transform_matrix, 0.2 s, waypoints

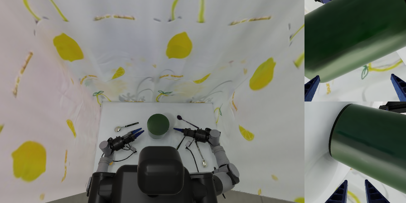R 368 -177 92, 27 89 -36, -19 42 89, 26. L 355 74 115, 46 -89 -1, 40 22 -89, 103. Camera 54 6 1299, 41 -1 -91, -1 -100 1
right matrix: -0.943 -0.194 0.272 0.368 0.171 0.420 0.891 -0.177 -0.287 0.887 -0.363 0.092; gripper: 0.026
left matrix: -0.794 0.401 0.457 0.355 -0.401 0.221 -0.889 0.074 -0.458 -0.889 -0.015 0.115; gripper: 0.103

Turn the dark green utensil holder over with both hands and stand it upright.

right matrix: -0.931 -0.131 0.340 0.363 0.287 0.312 0.906 -0.174 -0.224 0.941 -0.253 0.095; gripper: 0.027
left matrix: -0.833 0.291 0.471 0.356 -0.442 0.163 -0.882 0.071 -0.333 -0.943 -0.007 0.110
